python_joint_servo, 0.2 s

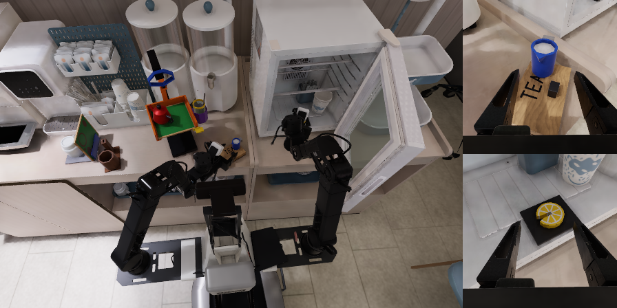R joints 10 112 -47 -37 -34 17, 458 -349 97, 82 -43 -39, -47 -88 -1, 59. L joints -46 129 -46 -72 2 -1, 369 -46 66, 70 -68 -21, -69 -72 0, 60. Camera -162 -17 917, 51 -4 -86, -10 -100 -2
right.servo_j([0.168, 1.951, -0.824, -0.652, -0.598, 0.289])
right.gripper.move(0.059)
left.servo_j([-0.802, 2.248, -0.803, -1.262, 0.037, -0.009])
left.gripper.move(0.060)

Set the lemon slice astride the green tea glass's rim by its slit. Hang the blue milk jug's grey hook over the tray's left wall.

right.servo_j([0.166, 1.973, -0.849, -0.634, -0.645, 0.310])
right.gripper.move(0.060)
